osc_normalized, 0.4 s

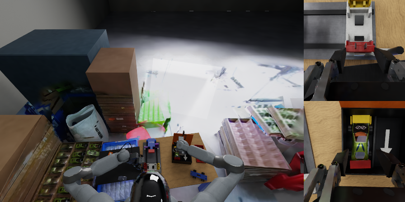R 511 -245 164, 28 -3 -96, -8 -100 1, 56. L 393 75 128, 4 -52 -85, -100 -5 -1, 55. Camera -68 -8 1436, 71 1 -71, 1 -100 0

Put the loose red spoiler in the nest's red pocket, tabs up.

[0.000, 0.000, 0.000, 0.000, 0.000, 0.000, -0.14, 0.001, 0.006, -0.004, 0.000, 0.000, 0.000, 0.10]
